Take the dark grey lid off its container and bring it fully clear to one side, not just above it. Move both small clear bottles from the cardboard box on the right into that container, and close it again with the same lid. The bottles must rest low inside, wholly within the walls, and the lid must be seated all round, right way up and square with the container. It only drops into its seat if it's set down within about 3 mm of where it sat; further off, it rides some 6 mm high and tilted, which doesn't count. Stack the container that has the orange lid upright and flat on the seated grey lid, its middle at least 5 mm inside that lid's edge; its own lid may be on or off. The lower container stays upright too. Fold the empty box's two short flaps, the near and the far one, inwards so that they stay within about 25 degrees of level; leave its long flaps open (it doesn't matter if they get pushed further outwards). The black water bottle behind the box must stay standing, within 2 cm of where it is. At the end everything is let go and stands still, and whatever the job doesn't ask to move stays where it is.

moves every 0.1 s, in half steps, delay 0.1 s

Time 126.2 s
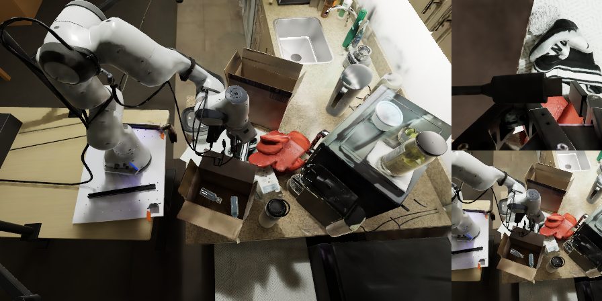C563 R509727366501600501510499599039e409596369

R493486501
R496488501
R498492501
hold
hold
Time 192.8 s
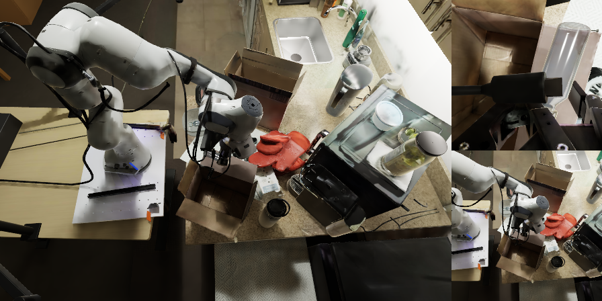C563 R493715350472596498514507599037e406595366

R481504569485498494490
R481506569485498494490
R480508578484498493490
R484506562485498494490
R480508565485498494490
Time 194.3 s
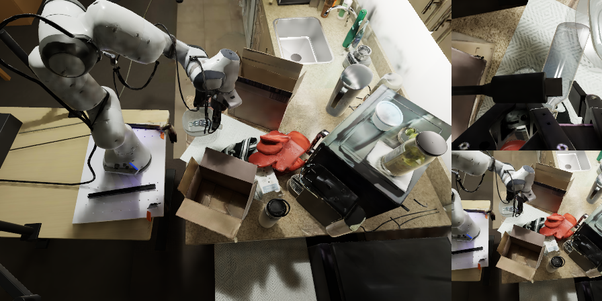C563 R485724392480596479505522597037e403595373

R469530551485498494490
R464534547485498494490
R462538546485498491490
R455542549485498491490
R460534540487498493490
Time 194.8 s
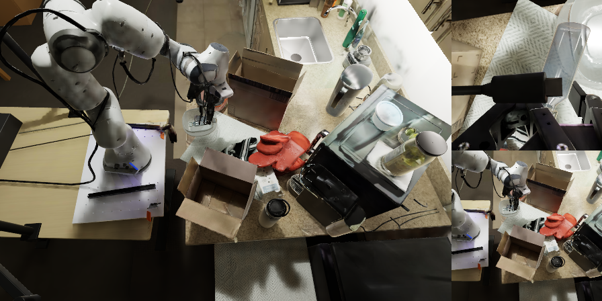C563 R478731404484595472502528596037e405595377

R460540540487498493490
R465544539488498492490
R467550539488500492490
R469546535489500493490
R479544528491500495490
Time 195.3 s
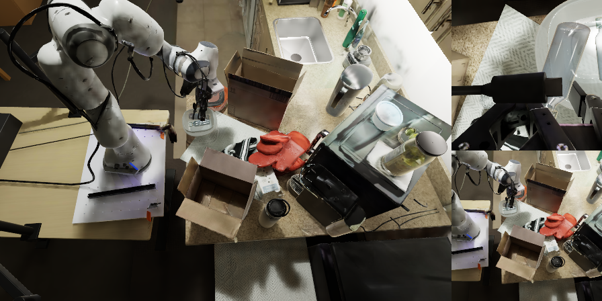C563 R470739413487594467500533594037e408596381

R488538520493500495490
R494532515493502495490
R499526511493502495490
R500520510493502495490
R502518509493502495490
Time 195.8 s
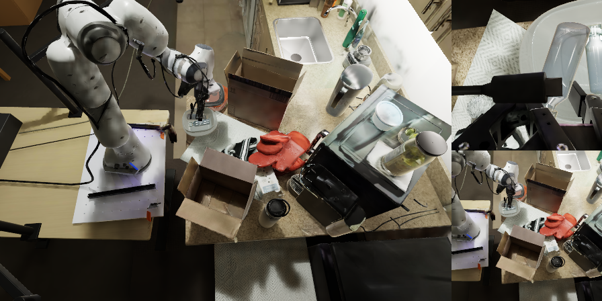C563 R467746417487593466500534594037e412598385

R503516510493502495490
R504514512493502495490
R504514512495502494490
R508510509495502494490
R509504505495502497490
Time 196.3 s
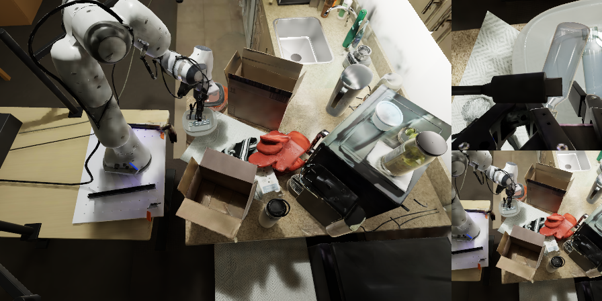C563 R466749419488593466500535594037e414599387

R510500502495500497490
R510498502495500497490
R508498501495500497490
R507498499495500497490
R507498499495500497490
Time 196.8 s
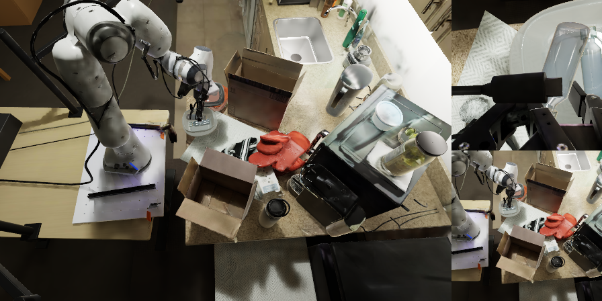C563 R466749419488593465500535594037e415599388

R507498499495502497490
R507498499495502497490
R506498498495502497490
R506496498495502497490
R506496498
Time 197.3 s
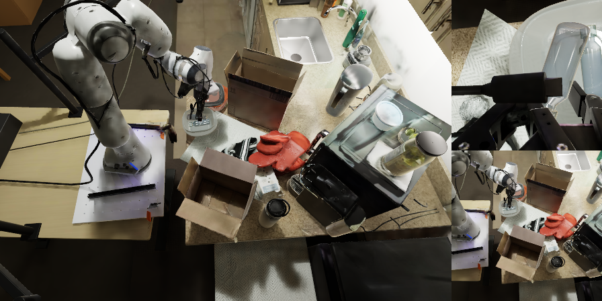C563 R466750420488593465500535594037e415599388

R506496498
R506496498
R505496496
R503498497
R502498496
R502498493
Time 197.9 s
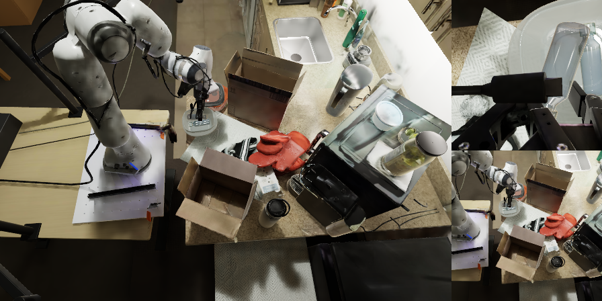C563 R466749420490593465501536593037e415599388

R502498493
R502496493
R502496493
R502496493
R502496493
R502496493
R501498494
R502498496
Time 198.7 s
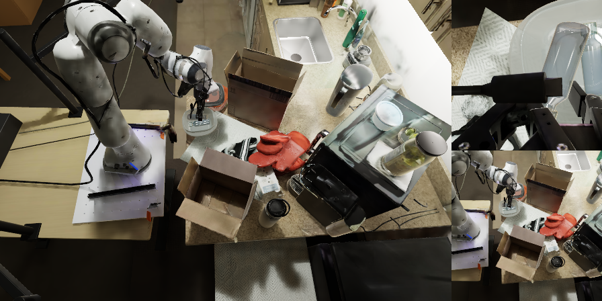C563 R467749420489593464501537593037e415600388

hold
hold
hold
R499508498501492502490
R499518498501482504490
R499532498503468507490
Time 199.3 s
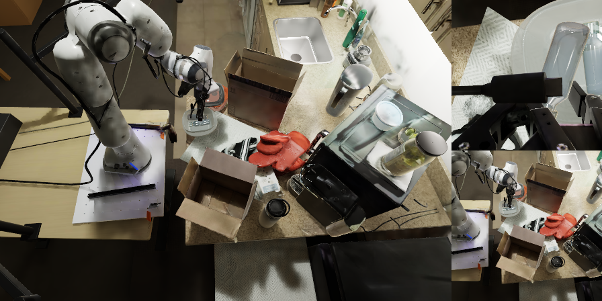C563 R467749419490592463500537593037e416600389

R500544500504458512490
R501552502506450513490
R501558502507446515490
R501562502507448515490
R501564502507452515490
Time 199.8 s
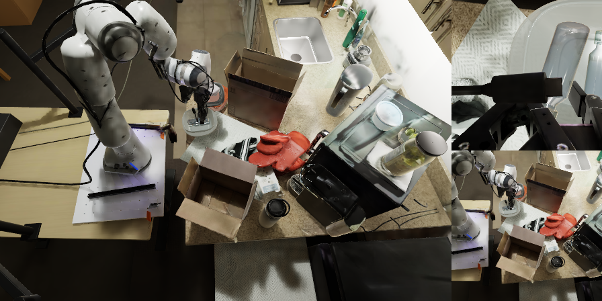C563 R467756418494591460474537589037e420602392

R500562503506464511490
R501558504506474508490
R501550507507482505490
R502542509507486505490
R503534510505490503490
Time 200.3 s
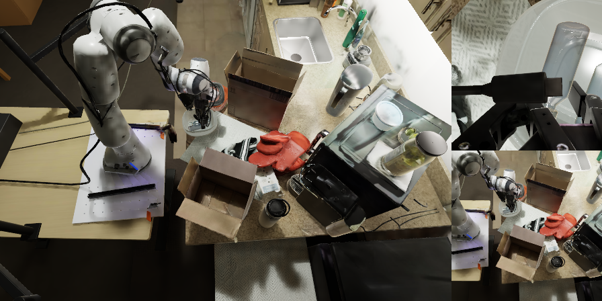C563 R467766417496591460457535583037e427607396

R503528510505492503490
R503526510507494502490
R500526510506496501490
R499526508506496501490
R499522508506496501490
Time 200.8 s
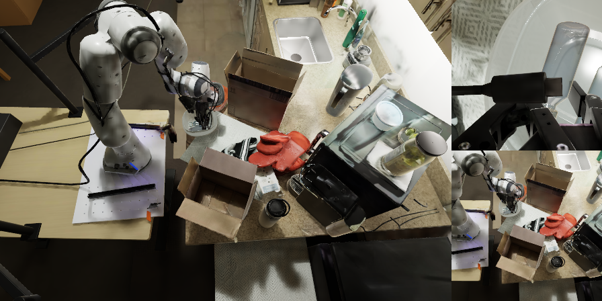C563 R468770417496591459454535582037e430609398

R499516511506498501490
R500510510506500501490
R500506510507500499514
R499506508507500499509
R498504510507500499509
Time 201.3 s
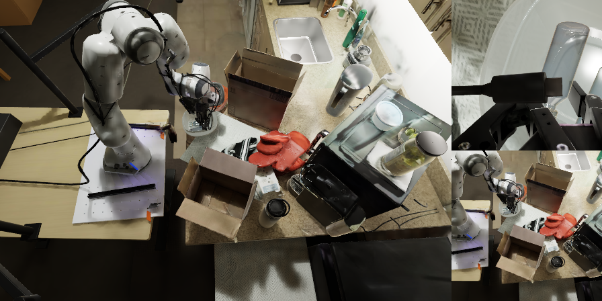C563 R468772417496591459453534581040e432611399

R496504508
R496504508
R496504508
R496504508
R496504508
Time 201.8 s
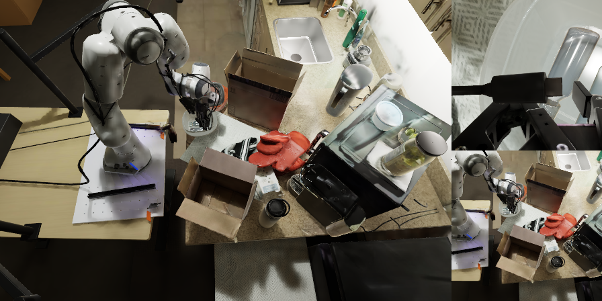C563 R468772418496591460453534582046e432611399

R494504505
R493504501
R493502498
R493500498
R495500497
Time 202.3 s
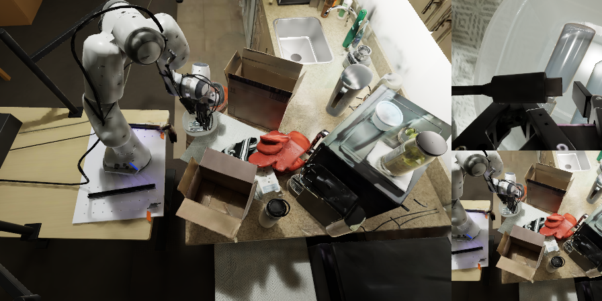C563 R468773419497592462454533582046e432611399

R495500497
R495500497
R492500496
R492500496
R495498497
R495498497
R496498498
R496498498
R496498498
R496498498
R496498498
R496498498
R496498498
R497498497
R499496498
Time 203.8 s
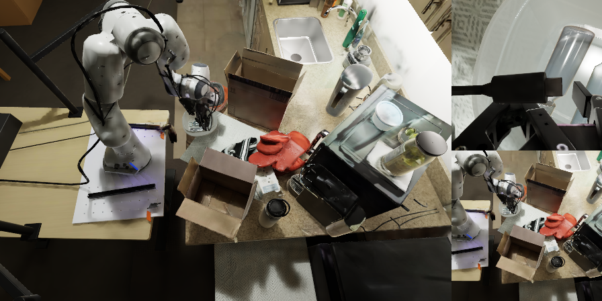C563 R467773419496592462453532582046e432611399

R502496499
R502496499
R502496499
R502496499
R502496499
R502496499
R502496499
R500496500
R501470504
R500444510
R498400517500498500500
R492364522
R488352530495480497500
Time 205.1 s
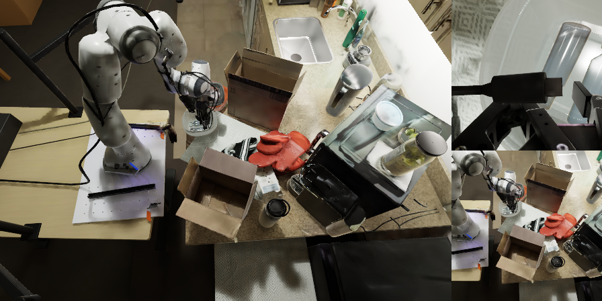C563 R469767421497593463454532583046e428608397

R485356533495466494500
R479388540492454491500
R472418545492448491500
R470448555493446488500
R474468563493444488500
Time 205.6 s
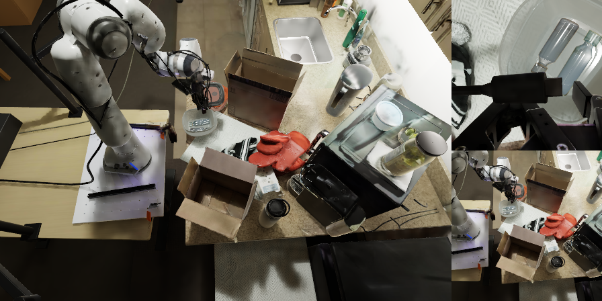C563 R468746430511592463439536570046e412599390

R474484570494444487500
R475492580497444487500
R475498587500444487500
R475500590500444487500
R475504593501446486500
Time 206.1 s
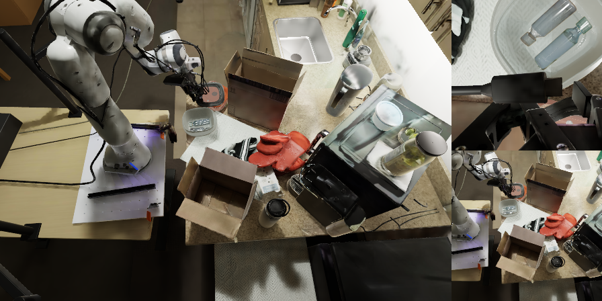C563 R463743443532590469421543544046e407598391

R474508595504446486500
R473512599506446488495
R474512601506448488495
R474514601507450489500
R477516601507452489500
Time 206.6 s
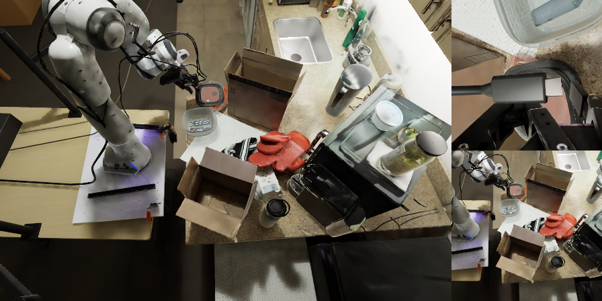C563 R459743459548587486415550515040e406599393

R485516579505466493500
R489528568505474496500
R492536560505480496500
R493540555505484496500
R492540550504486499500
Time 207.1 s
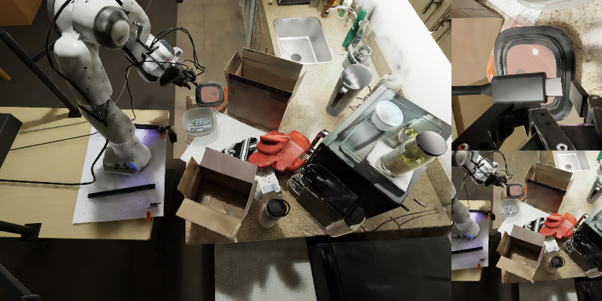C563 R456745468554584499416554498040e408600397

R494538543504492499500
R497534538503494500500
R501532533
R501530530
R501530527
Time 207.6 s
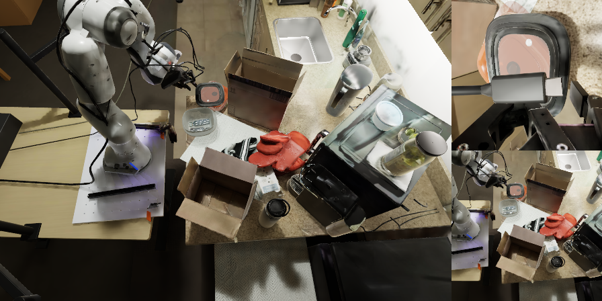C563 R455750471554584502416554494040e412603401

R501530527
R503524526
R503518526
R505514525
R503510523
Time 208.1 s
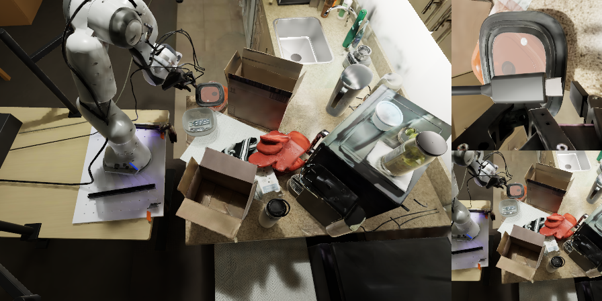C563 R455753472554584502416554493040e413604404

R502510519
R501508514
R503506513
R503504513
R503504513
R503526507502498499500
R505544503
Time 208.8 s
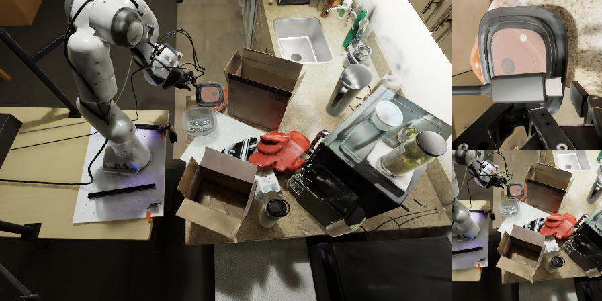C563 R455754473554584503416554494040e414605405

R504550502
R505552503
R508548509501498502500
R509540511
R509536514
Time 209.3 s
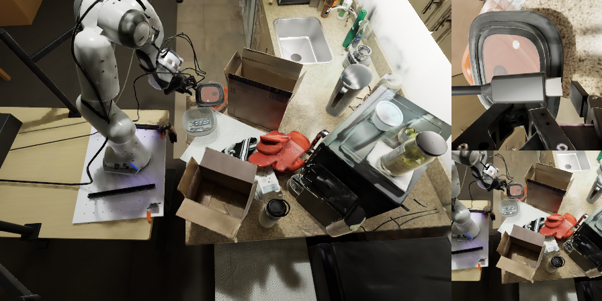C563 R456761471554584504416554492040e418608408

R506530513
R505526516
R507524515
R508524517
R507522515
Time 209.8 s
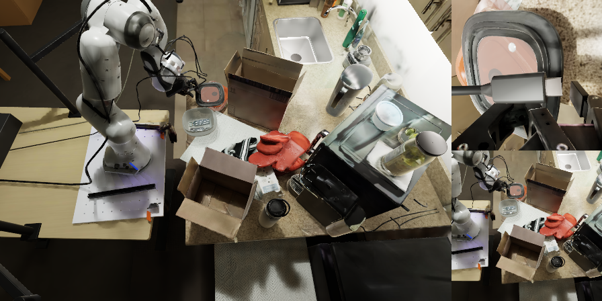C563 R457765471554584504416554492040e420611411

R504518515
R501514514
R501510514
R500508513
R500508510
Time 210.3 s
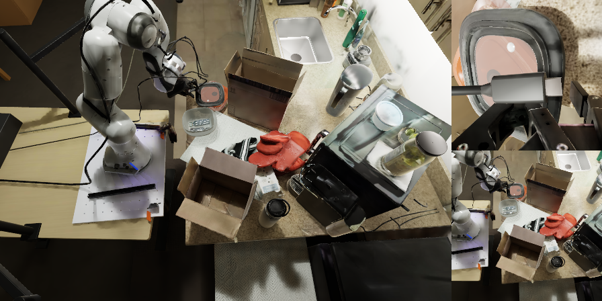C563 R458767472554584504416554492040e421612412

R499506508
R499506508
R499506508
R499504508
R499508508
R501510507
R501510507
R501508507
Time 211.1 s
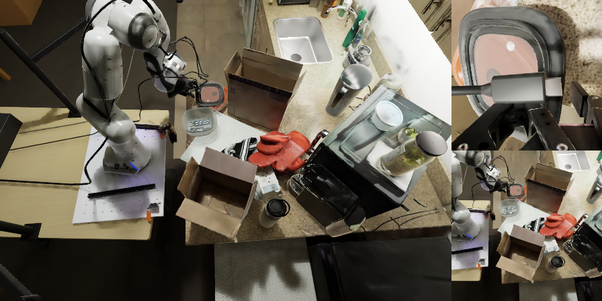C563 R458767472554584504416554492040e422613412

R499506508
R499504508
R499504508
R498504507
R498504507
R499504506
R499504506
R499504506502500499460
R498504504502500499460
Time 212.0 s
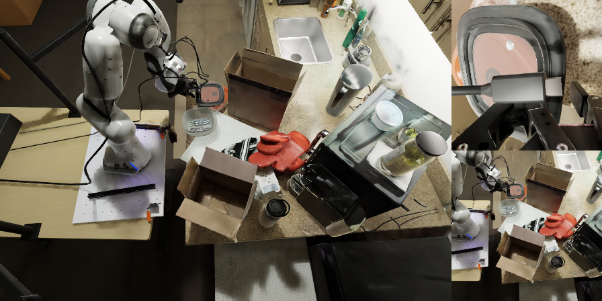C563 R459768473554584504416554492039e422613413

R498502501500500500463
R500502500500500500472
R500502500500500500476
R500502500500500500476
R500502500500500500476
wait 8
R499478498501500494490
R499456498501500489490
R499432498502500483490
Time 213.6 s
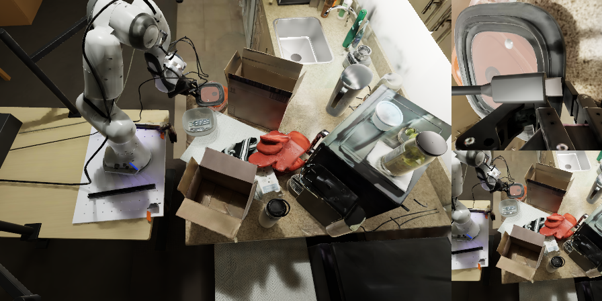C563 R458768473554584505416555493024e421613413

R500408497502500477490
R496392488501506476490
R492386478500512474478
R484402467498526478478
R479422458496536483478
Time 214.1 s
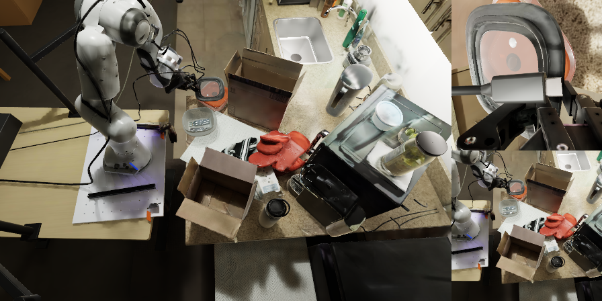C563 R458757476562578506422562496022e416609411

R475444453494546489490
R475460450494550492490
R478468454495554494490
R482470458496554495490
R485472463496556495490
